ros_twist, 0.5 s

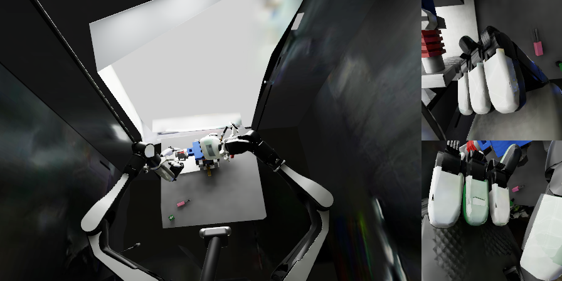R 501 -20 212, -9 -17 -98, -4 -98 17, 32, tips 47 98 70, 52 43 77, 23 78 2, 36 76 -13, 48 75 -28. L 486 155 149, 72 -19 -66, -69 -12 -72, 51, tips 29 -114 67, 35 -41 73, 9 -85 -1, 27 -83 -16, 40 -82 -29. Camera 74 8 1189, 43 0 -90, -4 -100 -2

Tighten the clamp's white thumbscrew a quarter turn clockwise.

right_twist: {linear: {x: -0.001, y: 0.035, z: -0.003}, angular: {x: 0.04, y: 0.04, z: 0.03}}
right_gripper: {position: 0.038}
right_thumb: {thumb_x: 0.000, thumb_y: 0.000, thumb_z: 0.000}
right_index: {index_x: 0.000, index_y: -0.002, index_z: 0.001}
right_middle: {middle_x: 0.000, middle_y: 0.000, middle_z: 0.000}
right_ring: {ring_x: 0.000, ring_y: 0.000, ring_z: 0.000}
right_little: {little_x: 0.000, little_y: 0.000, little_z: 0.000}
left_twist: {linear: {x: 0.020, y: 0.057, z: 0.083}, angular: {x: -0.14, y: -0.08, z: 0.14}}
left_gripper: {position: 0.058}
left_thumb: {thumb_x: 0.000, thumb_y: 0.000, thumb_z: 0.000}
left_index: {index_x: 0.000, index_y: 0.000, index_z: 0.000}
left_middle: {middle_x: 0.000, middle_y: 0.000, middle_z: 0.000}
left_ring: {ring_x: 0.000, ring_y: 0.000, ring_z: 0.000}
left_little: {little_x: 0.000, little_y: 0.000, little_z: 0.000}
